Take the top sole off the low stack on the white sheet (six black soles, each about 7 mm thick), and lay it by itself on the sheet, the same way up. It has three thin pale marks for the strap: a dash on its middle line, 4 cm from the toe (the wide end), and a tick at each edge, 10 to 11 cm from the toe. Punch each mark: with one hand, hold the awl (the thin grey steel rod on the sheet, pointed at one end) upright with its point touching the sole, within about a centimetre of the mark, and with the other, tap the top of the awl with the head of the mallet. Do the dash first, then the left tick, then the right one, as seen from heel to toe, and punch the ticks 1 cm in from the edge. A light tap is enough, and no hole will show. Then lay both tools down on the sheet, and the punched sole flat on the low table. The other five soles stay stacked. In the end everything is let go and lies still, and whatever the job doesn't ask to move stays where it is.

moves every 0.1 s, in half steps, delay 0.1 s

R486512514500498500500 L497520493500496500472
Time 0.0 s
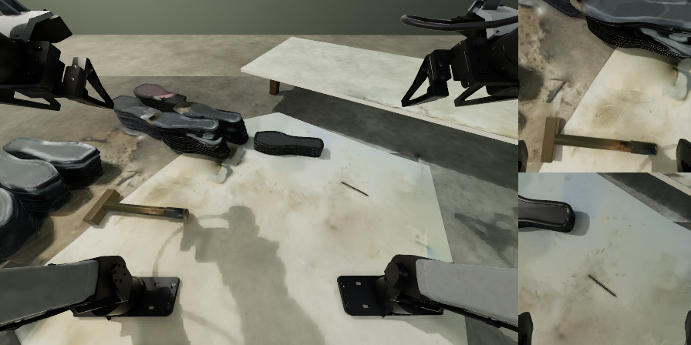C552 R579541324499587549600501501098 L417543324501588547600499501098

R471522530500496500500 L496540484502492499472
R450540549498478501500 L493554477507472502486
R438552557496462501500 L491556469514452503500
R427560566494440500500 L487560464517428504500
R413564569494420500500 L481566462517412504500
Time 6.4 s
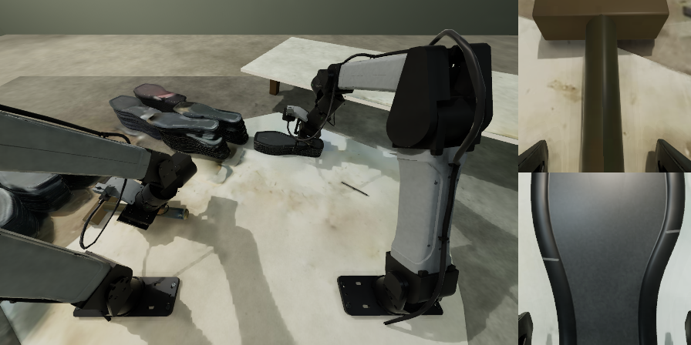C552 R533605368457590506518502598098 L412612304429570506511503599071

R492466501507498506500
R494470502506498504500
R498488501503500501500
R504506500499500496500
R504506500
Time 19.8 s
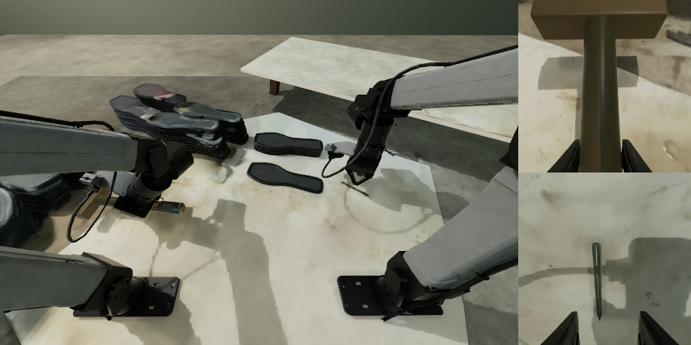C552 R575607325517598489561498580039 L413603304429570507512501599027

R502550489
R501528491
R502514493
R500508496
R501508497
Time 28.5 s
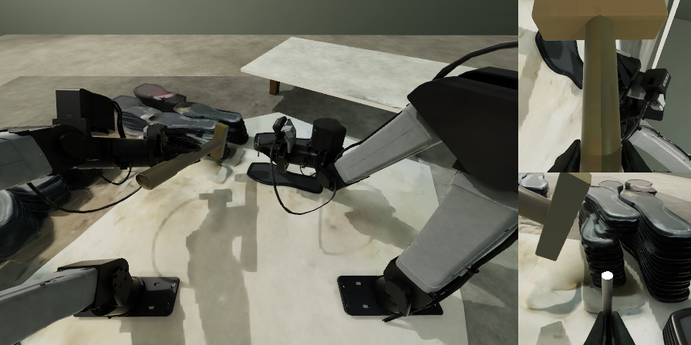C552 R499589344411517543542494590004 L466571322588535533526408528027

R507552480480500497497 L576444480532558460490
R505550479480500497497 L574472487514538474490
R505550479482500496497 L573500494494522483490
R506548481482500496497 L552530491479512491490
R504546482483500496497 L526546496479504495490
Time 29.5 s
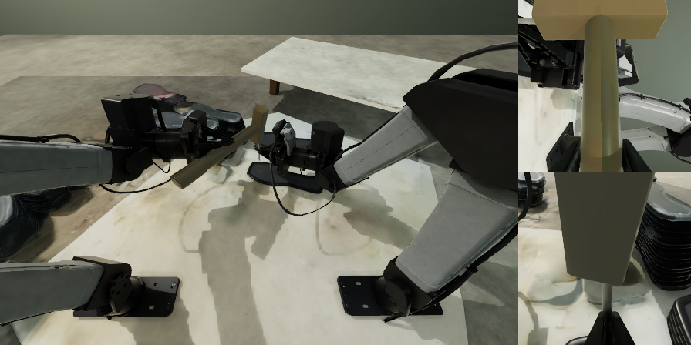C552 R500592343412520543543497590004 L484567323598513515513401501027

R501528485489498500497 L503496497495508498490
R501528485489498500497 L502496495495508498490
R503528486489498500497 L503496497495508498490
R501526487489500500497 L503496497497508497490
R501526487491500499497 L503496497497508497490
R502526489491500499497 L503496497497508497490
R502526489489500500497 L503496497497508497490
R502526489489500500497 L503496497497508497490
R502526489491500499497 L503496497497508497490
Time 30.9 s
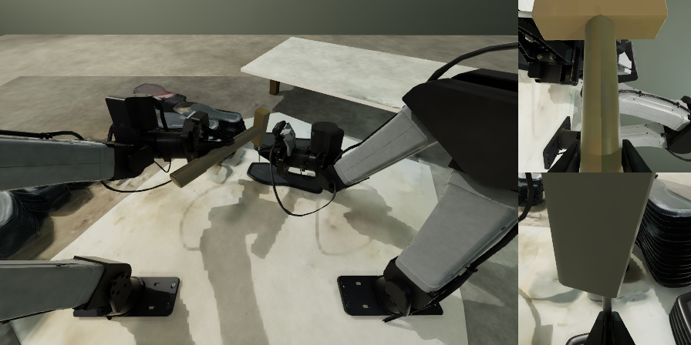C552 R500593343412521543543498590004 L485567322599512511512401504027

R502524489491500499497 L500496500
R502524489491500499497 L500496500
R502524489491500499497
R502524489491500499497
R502524489491500499497 L500496500
R502524489491500499497 L500496500
R501520491492500501497 L500494500
R500518494494498500497 L498494501
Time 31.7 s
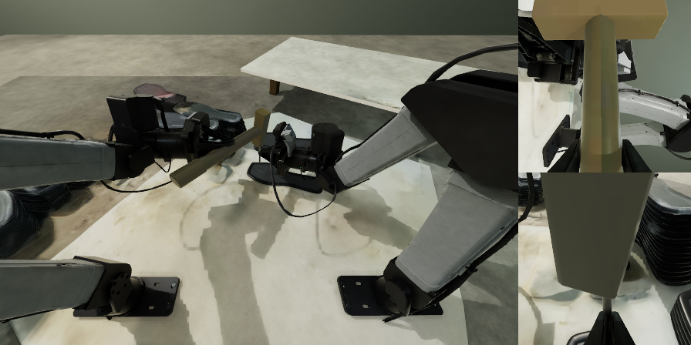C552 R500593342412521543543499590004 L485567322599512510512401505027

R500518494493498498497 L498494501
R500516494493498498497 L498494501
R500514494 L501492502
R500514494 L501492502
R500514494 L499492503
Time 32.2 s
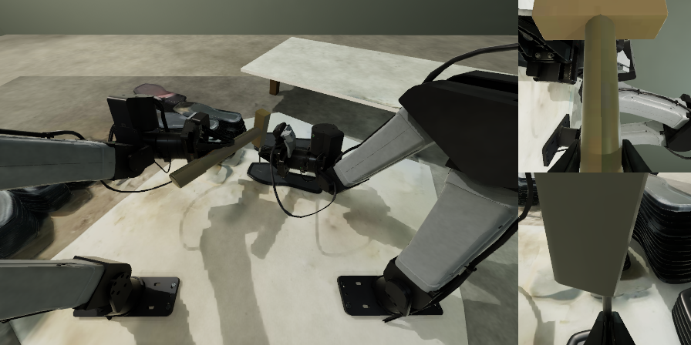C552 R500594342412522542543500590004 L485567322599512510512401505027

R500514494 L499494503
R500512494 L499492503
R500514494 L501494502
R500512494 L501492502
R500512494 L501494502
R500512494 L499494503
R500512494 L499494503
R500512494 L499494503
R501528491 L501484504508496499490
R503542490 L502474506513494500490
R503550490 L502474506513494500490
R502546493 L504476505511494500490
R500540496 L502478506511494500490
R501546497 L503478507511494500490
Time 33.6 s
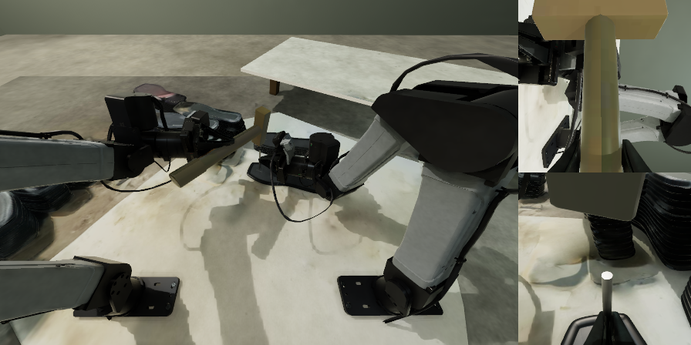C552 R500600341411521542542500591004 L485566322599512510511401504027

R504524499492500496497 L502486506506496500490
R506500500490504495497 L503496501500500500490
R506498500492504495497 L503496501
R506500500494504496497 L503494501
R506504500 L503494501
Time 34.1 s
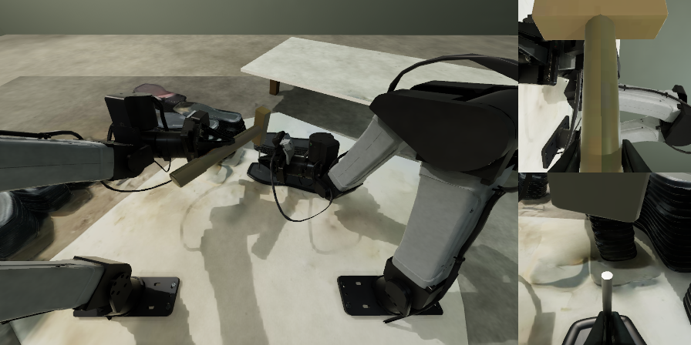C552 R500600341411521541542500591004 L485566322599512511512401504027

R506502500 L503494503
R506502500 L503494503
R506502500 L503494503
R506502500 L503492501
R506502500 L503492501
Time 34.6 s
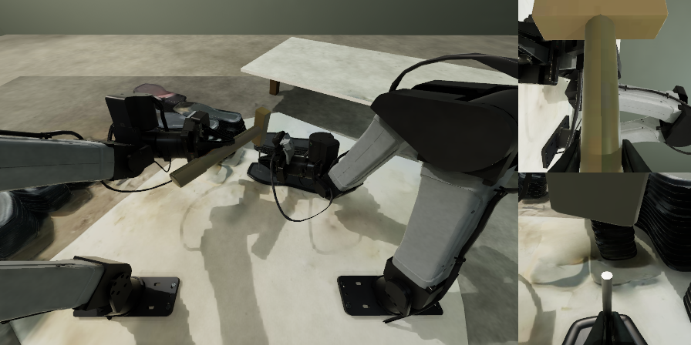C552 R500600341411522541542501591004 L485567322599512510512401505027

R504504500 L503492501
R504504500 L503492501
R504504499 L503492501
R504504499 L503492501
R504502499 L503494501
R504502499 L503496501
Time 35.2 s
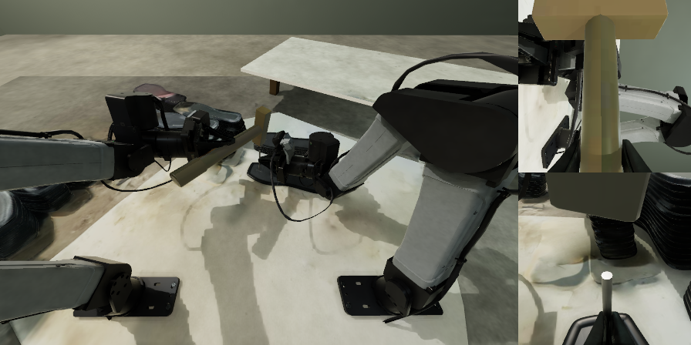C552 R500600341411522541542501591004 L485566322599512510512401504027

R504502499
hold
L499496503
L499496503
L499496503
hold
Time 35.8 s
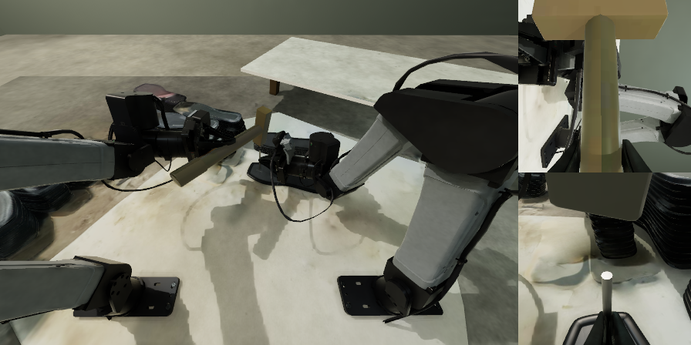C552 R500600341412522541542501591004 L486566322599512510511401504027

hold
R500516500 L502574499500496500490
R500528500 L504648499498494501490
R500526500 L502658489481494505490
R498524501 L497618482465492509490
R499518503 L489456489482494504490
R501514502 L482358492489494504490
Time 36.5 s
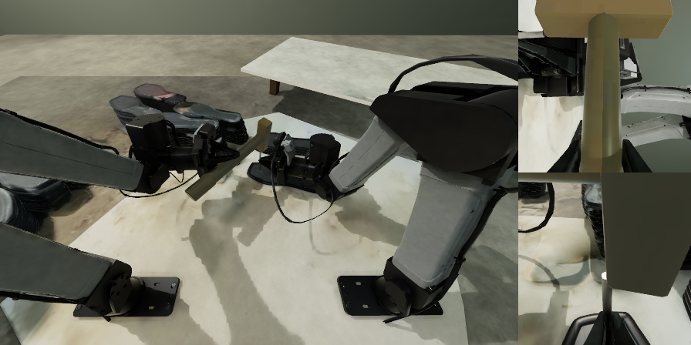C552 R500600340411521541542500591004 L487577323599509510510401497027

R503470501497500499497 L504354482498494501490
R504428499500500500497 L527380481520494497490
R536426470 L552470457502494499490
R564428448515498505497 L568526442488492502490
R574454442517496504497 L560560450482488504490
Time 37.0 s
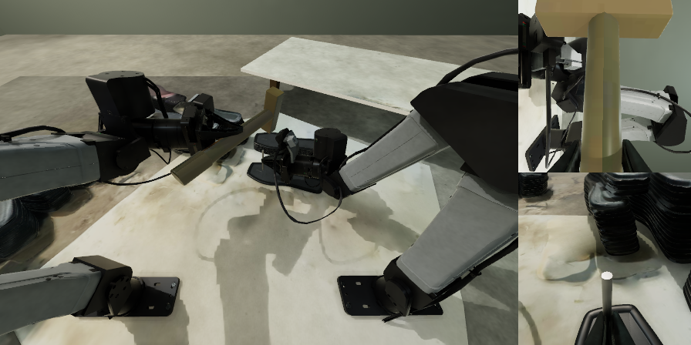C552 R505596336413526542544504590004 L493555316599509508509401496027

R564472444517492504497 L547582467479486508490
R535498461514490503497 L523582493481484507490
R515516477510488505497 L508578504486484508490
R501510491508490504497 L496566508486486508490
R499508496503492503497 L493552505488488507490
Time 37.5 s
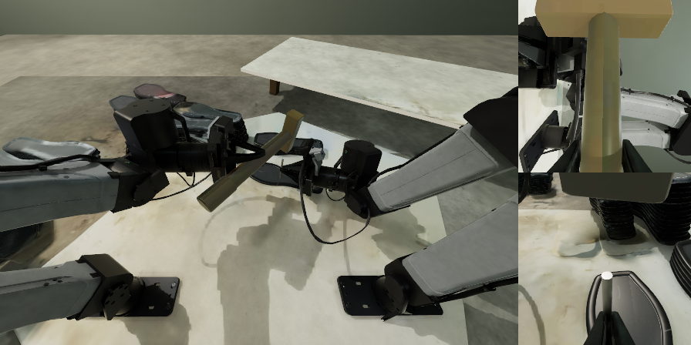C552 R516597327413525543545502589004 L501563309599510509510401501027

R494488502508494504497 L496530501493494505490
R493486509506494504497 L499516498497500503490
R492486507506494504497 L499516496
R493486509506494504497 L499516496
R493486509506496504497 L499514498
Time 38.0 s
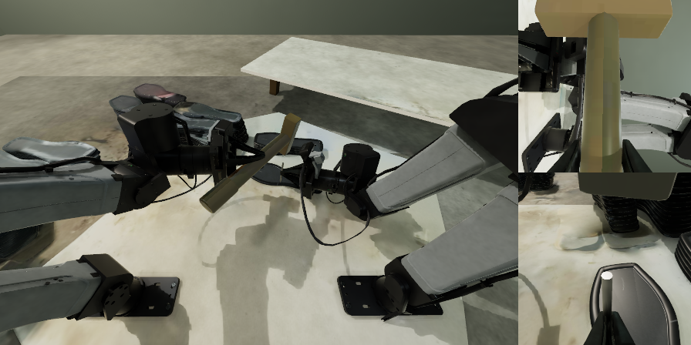C552 R516598327413525542544503590004 L501564309599511511511401503027

R493486509506496504497 L499514498
R495486508506494504497 L499514498
R495486508506494504497 L499514498
R493486509506496504497 L499514498
R493486509506496504497 L499514498
R495486508506496504497 L499512496
R495486508506496504497 L499510496
R495486508506496504497 L499508496
R495486508506496504497 L499508496
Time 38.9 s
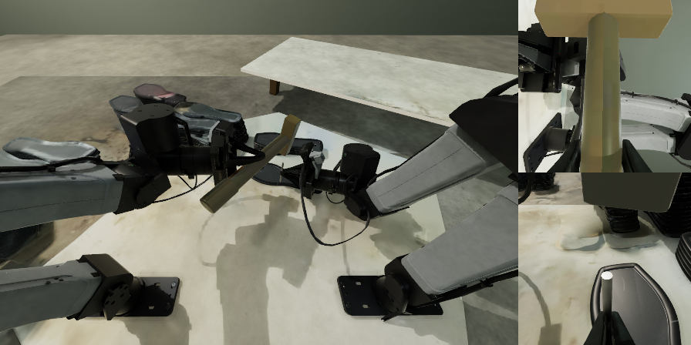C552 R516598326413525542544503590004 L501565310599512511511401503027

R495486508506496504497 L499508496
R495488508506496504497 L499508496
R495488508505496502497 L499508496
R496490508 L499508496
R497490510 L499508496
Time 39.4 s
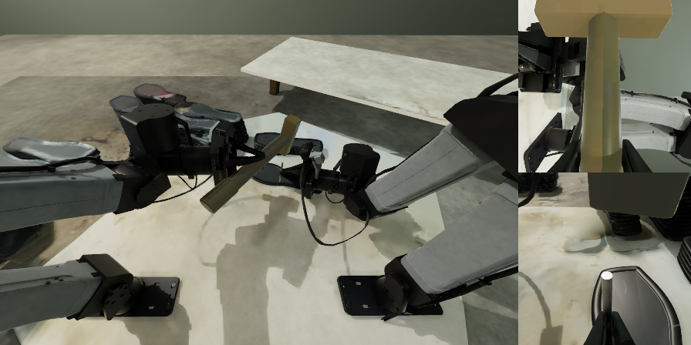C552 R516597326412524541543502590004 L501565310599512511512401503027

R497490510 L499508496
R497490510 L499508496
R499490509 L499504498
R499490509
R499490509
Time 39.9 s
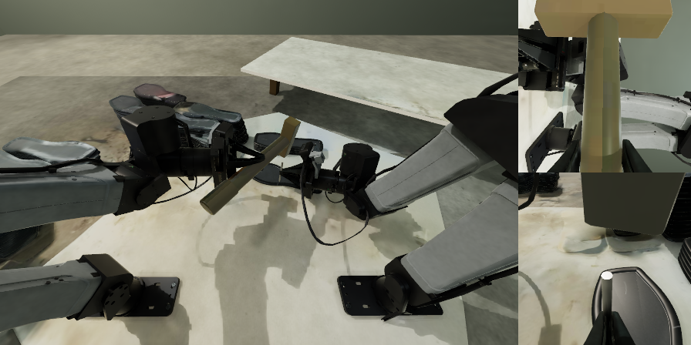C552 R516597326412524541542502591004 L501566309599512511512401503027

R497490510
R497490510
R502504510
R505518509
R505530507
R501536504
R500536500
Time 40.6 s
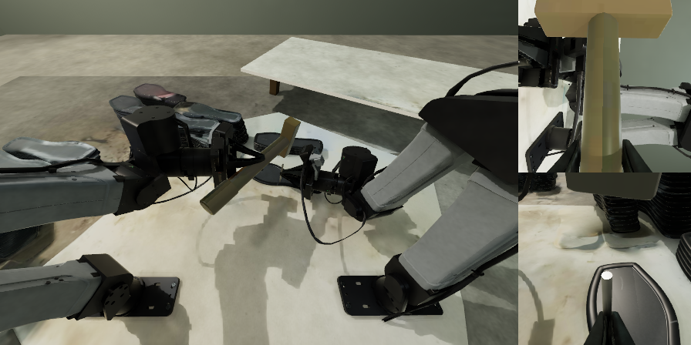C552 R516600327411522541542501591004 L501566309599512511512401503027

R500548500
R501524502492504496497
R503500503487508494497
R504500505487508494497
R503502503494508496497
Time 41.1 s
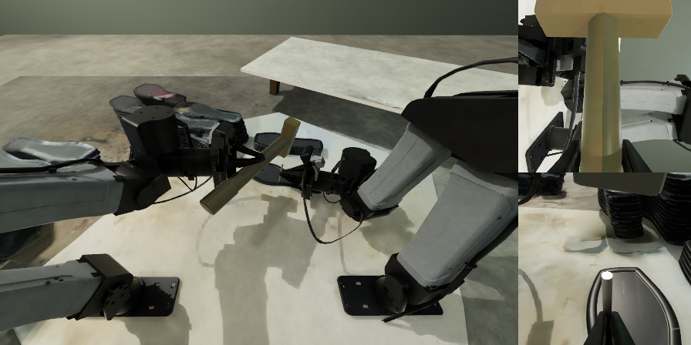C552 R516600328410519539540500592004 L501566309599512511512401503027

R503504501499506496497
R503504501499506496497
R503504501499506496497
R503504501499506496497
R503504501499506496497
R503504501499506496497
R503504501499506496497
R503504501
R503504501
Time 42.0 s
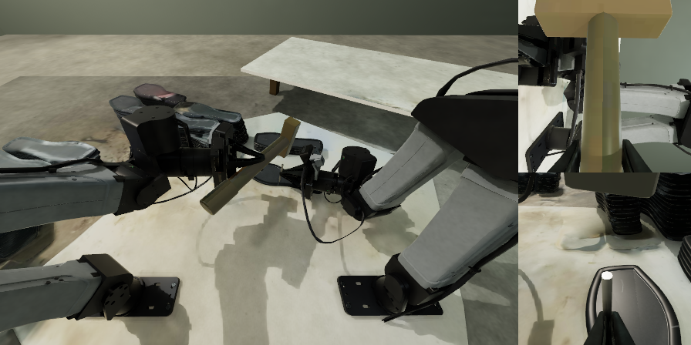C552 R516600328411521540541501591004 L501566309599512510512401503027

R503504501
R503504501
R503504501
R503504501
R503516501 L502576493498498501490
R503528501 L501652487496494501490
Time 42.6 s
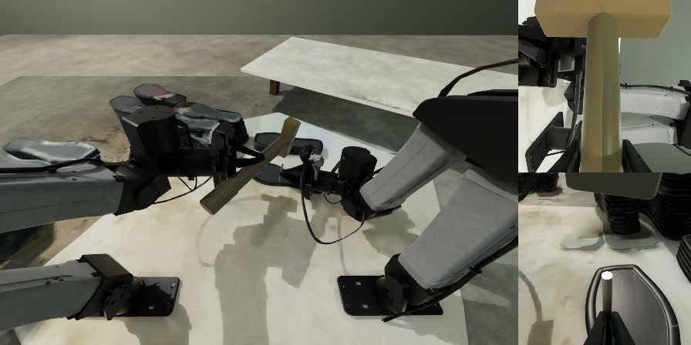C552 R516600328411521541542501591004 L501566309599511510511401501027

R501526502 L500648487486494508490
R501524502493500498497 L494594496481490511490
R501518502493500498497 L488448513483490506490
R501512502495500498497 L482350522489492504490
R498464511500500500497 L487352539494492500490
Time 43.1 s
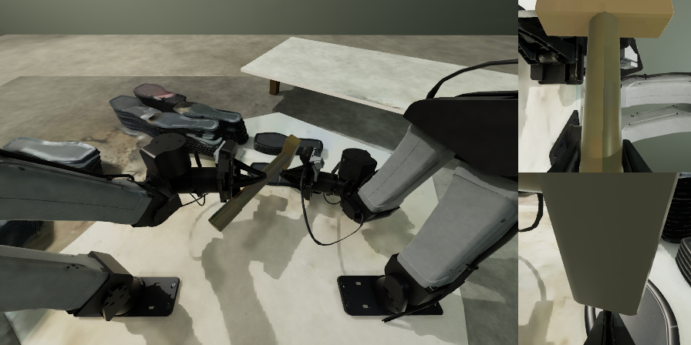C552 R516600327411520541542499591004 L502576306599513508513401501027

R496416523507500502497 L498378563508494493490
R499412549510498503497 L506436579508496493490
R496414581517492506497 L507476587505498496490
R497440593520490507497 L505496577507498495490
R497464582517486506497 L504500562509498495490
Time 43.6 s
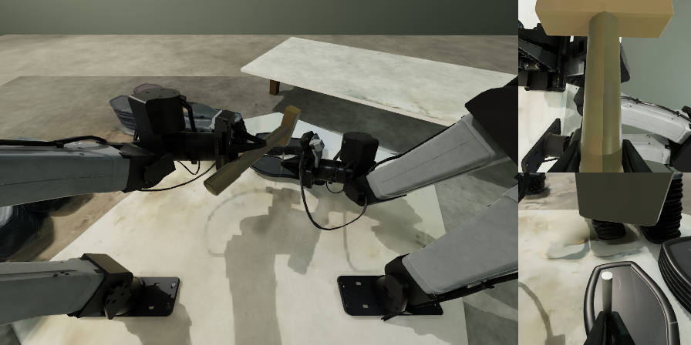C552 R517594336414525544546503589004 L502563318598514511513401505027

R493492550513484506497 L500514534505500496490
R490498531515486507497 L496526518502500499490
R489486517517486506497 L493514511
R489480511513486506497 L490508508
R492488501506488504497 L496496506
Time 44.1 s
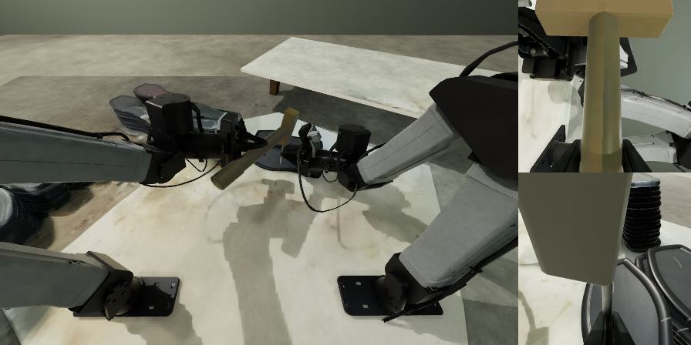C552 R518596344414523544546500589004 L503568322599513510513401505027

R495504491497492503497 L503486507503500497490
R495504491497492503497 L505486507
R495500491500492504497 L503486507
R493498494501492504497 L502488510
R494496496501492504497 L502488510
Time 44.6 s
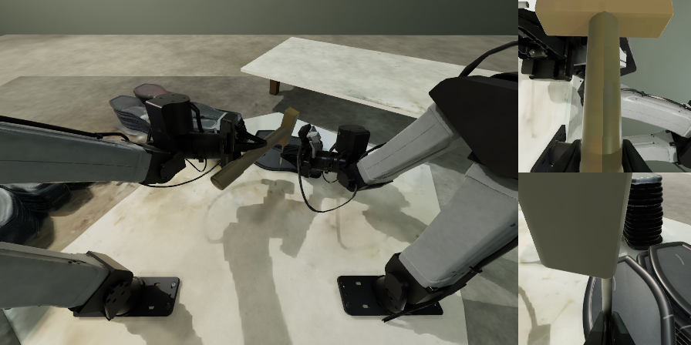C552 R518597344414524544546501589004 L503568322599513510513401504027

R494496496501492504497 L502488510
R494496496501492504497 L501488508
R494494496502492506497 L501488508
R494494496502492506497 L501488508
R494494496501492504497 L501488508
R494494496501492504497 L501490508
R495494498502492506497 L501488508
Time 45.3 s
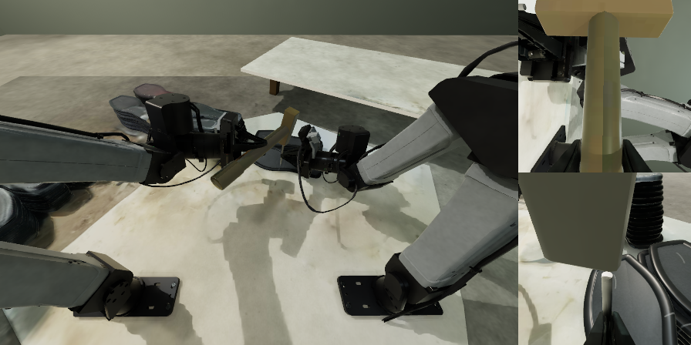C552 R518597343414525544546502589004 L503568322599513510512401504027

R493492498504492505497 L501488508
R493492498504492505497 L501488508
R490462502508488505497 L501444508505498496490
R487432505514486508497 L501402508508498493490
R486416508516486509497 L500384506510498492490
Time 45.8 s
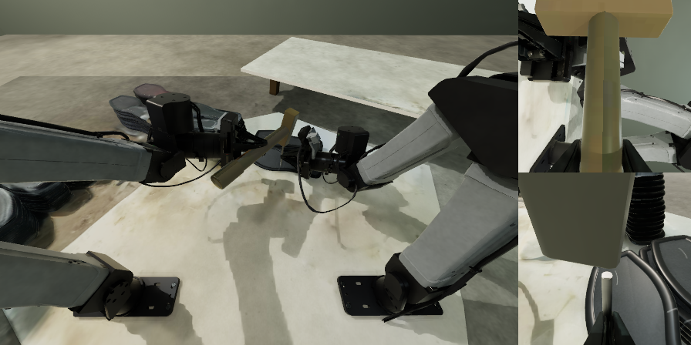C552 R518598343414527543546504589004 L503567322599514510513401506027

R487398511523486511497 L499384503514498491490
R486418508519486510497 L496422501511500494490
R487436505516486509497 L496452501507500495490
R491468499508490505497 L499488503502500499490
R495488493504494505497 L500512504499500503490
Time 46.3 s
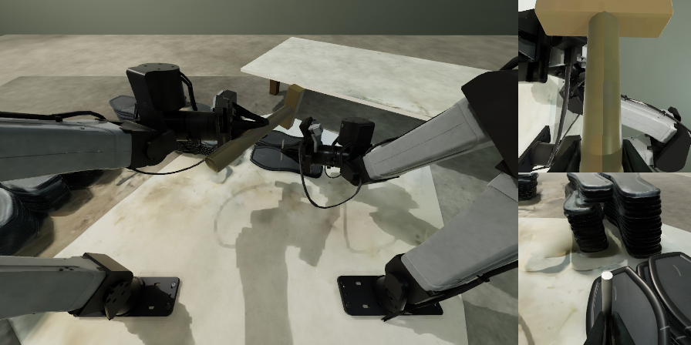C552 R518592343413525543545502589004 L503555323599511510511401503027

R496484495506494504497 L500510504
R494484496506492504497 L500510504
R493480498506492504497 L499504503
R493480498507492506497
R493478498507492506497
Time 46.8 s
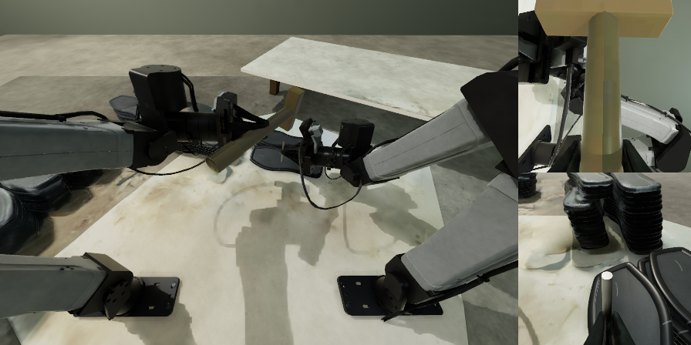C552 R518593343414526543546503589004 L503556323599512510511401504027

R493478498507492506497 L497502503
R493480498507492506497 L497502503
R493480498507492506497
R493480498507492506497
R492480496506492504497
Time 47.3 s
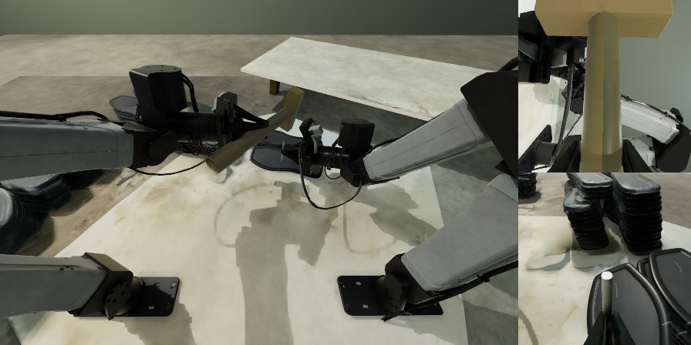C552 R518592343414525543546503589004 L503556323599512510512401504027

R492480496506492504497
R493480498507492506497
R493478498507492506497
R492478496507492506497
R492480496507492506497
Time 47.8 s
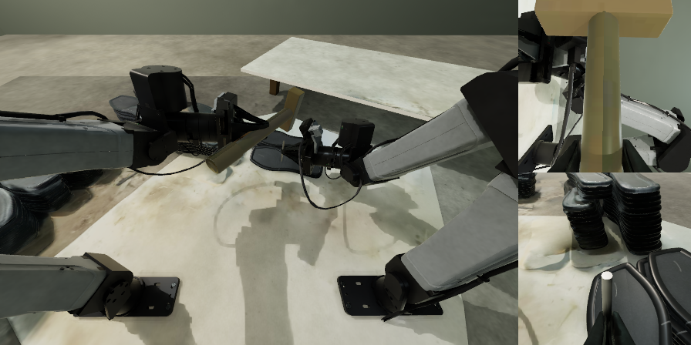C552 R518593343414526544546503589004 L503556323599512509512401503027

R492480496507492506497
R507456525510496505497
R522432552517502504497
R534438579517510504497
R538452590516514503497
R532472573509510501497
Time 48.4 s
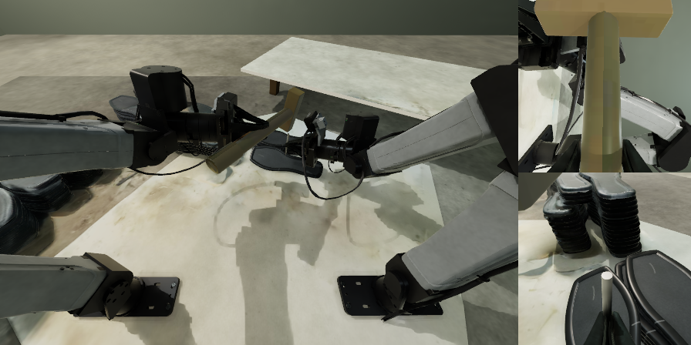C552 R522589350417525549551502586004 L503556323599512509512401503027

R526488558505506502497
R512482538508500504497
R504478526510496503497
R497492510508494504497
R496512501506492504497
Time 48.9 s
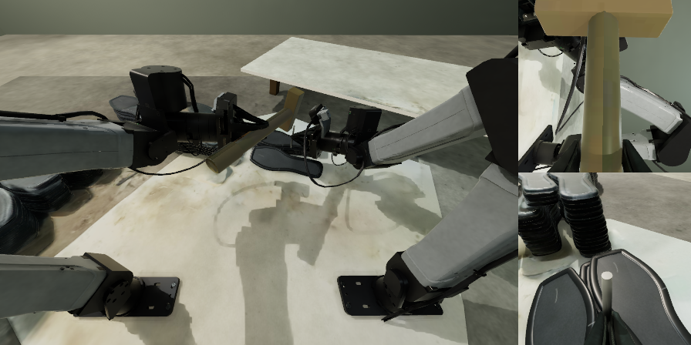C552 R527590357421527555557502582004 L503556323599512510512401503027

R496522501506492504497
R497532497503492503497
R497528497503492503497
R497524497503492503497
R497512497503492503497
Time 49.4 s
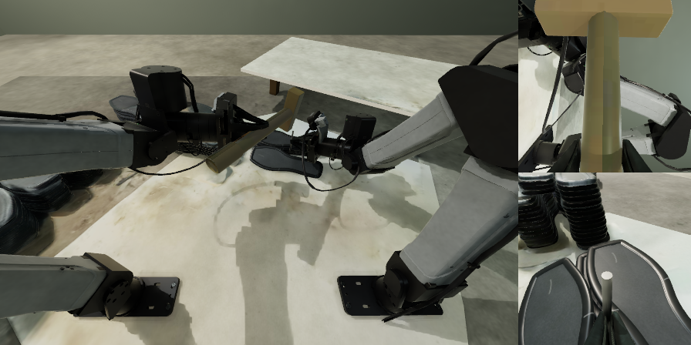C552 R527596358421527555557501582004 L503556323599512510512401503027

R495502498504492505497
R495492498506492504497
R492490496503492503497
R492490495503492503497
R492488496504492505497
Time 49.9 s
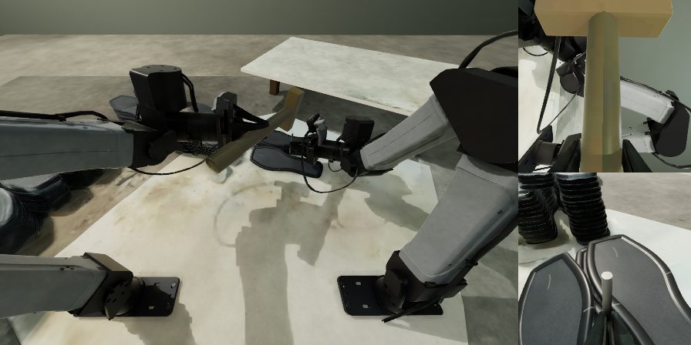C552 R527598358421527555557502582004 L503556323599512510512401503027

R492486496506492504497
R492486496506492504497
R493484498506492504497
R491484499508492504497
R491482499508490504497
R491484499506490504497
R491482499506490504497
R491482499508490504497
R491480499508490505497
R491480499508490505497
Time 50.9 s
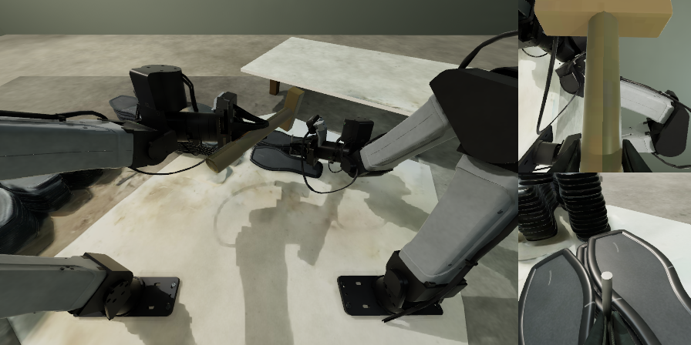C552 R527598357421528555558503582004 L503556323599512510512401503027

R491480499508490505497
R491482499508490505497
R491482499508490505497
R491482499506490504497
R491484499506490504497
R491482499506490504497
R491480499508490505497
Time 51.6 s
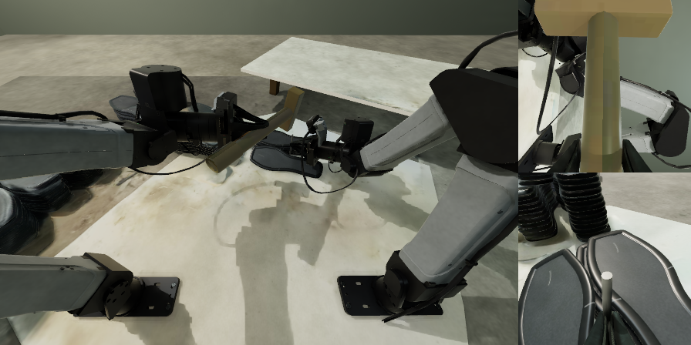C552 R527598357421528555558502582004 L503556323599512510512401503027

R491480499508490505497
R483482494508488505497
R475484486508486505497
R473492478506486504497
R469496475501484504497
R463492469502480506497
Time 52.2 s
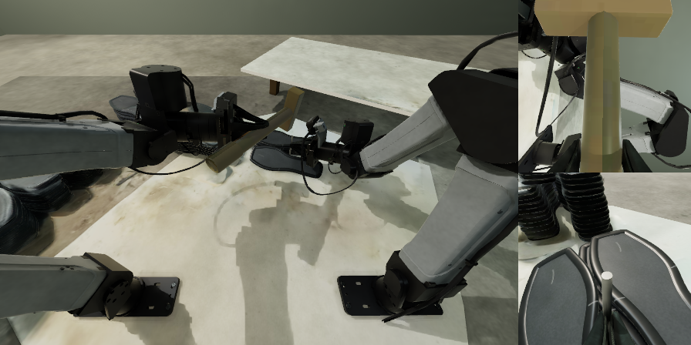C552 R527599356421528554557502582004 L503556323599512510512401503027

R461488465504476509497
R462486461502472510497
R462482461502470512497
R461482459502468512497
R460482457502468512497
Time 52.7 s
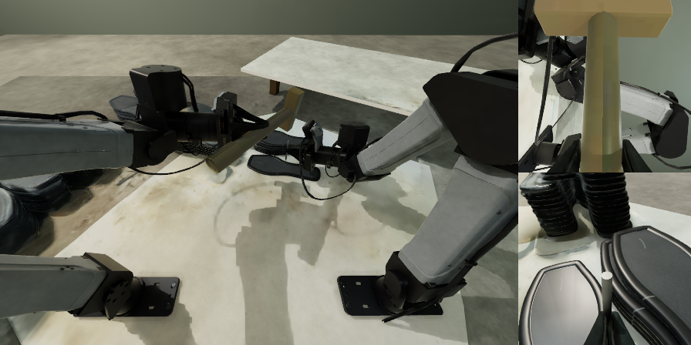C552 R523600352417528549552505585004 L503556323599512510512401503027

R464482462502472512497
R472482470504476509497
R485486482503484507497
R493492492502490506497
R493492492502490506497
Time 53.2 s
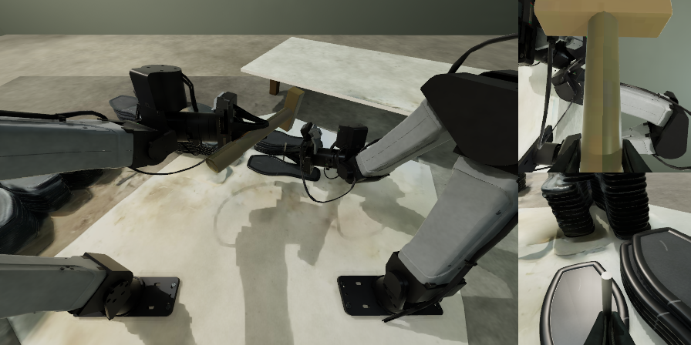C552 R521600349414527543547507588004 L503556323599512510512401503027

R491490493502490506497
R490490491502490506497
R491490493502490506497
R491490493502490506497
R491490493502490506497
R491490493502490506497
R491490493502490506497
R491490493501490504497
R493492494501492504497
R496492500503496503497
R496492501
R496494501
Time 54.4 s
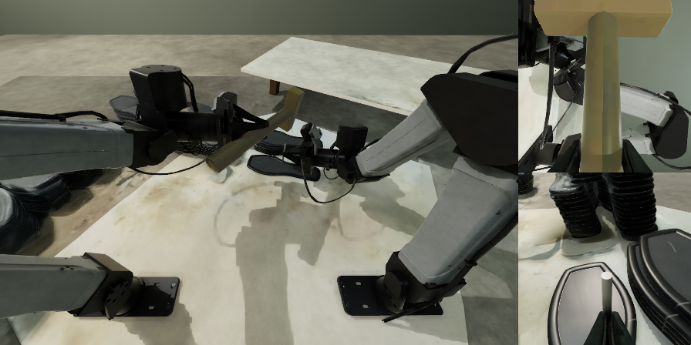C552 R520600348412526541544508589004 L503556323599512510512401503027

R498496501
R498496501
R497498499
hold
hold
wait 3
